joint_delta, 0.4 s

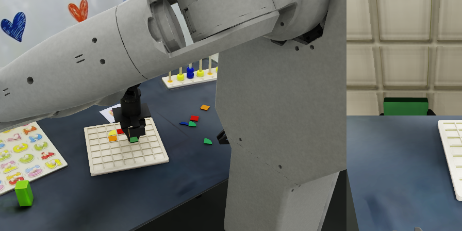R joints 41 -39 26 129 -1 -4 23, 190 -5 118, 38 86 -33, 91 -41 -1, 10. L joints 55 45 -93 -103 -55 -44 59, 445 106 25, 1 -1 -100, 41 91 0, 24. Camera -370 612 779, 63 -51 -58, -63 -78 0

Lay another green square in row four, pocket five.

R500500500500500500500501 L499501500499500501500512
